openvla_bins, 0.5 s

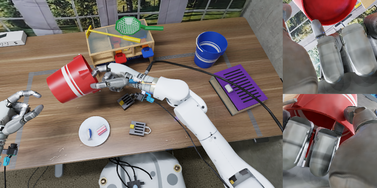R -168 -33 596, -87 49 -9, 41 61 -68, 1, tips -49 -156 228, -47 -163 228, -23 -143 136, -2 -144 133, 17 -150 125. L -320 25 569, 90 -27 33, -42 -76 50, 32, tips -79 142 219, -78 183 220, -45 148 126, -24 151 123, -4 157 116. Camera 772, -1 -47 -89

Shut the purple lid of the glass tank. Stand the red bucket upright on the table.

173 119 135 141 178 114 0 128 128 128 128 128 128 128 128 128 128 128 128 128 128 128 135 135 138 118 94 158 91 128 128 128 128 128 128 128 128 128 128 128 128 128 128 128
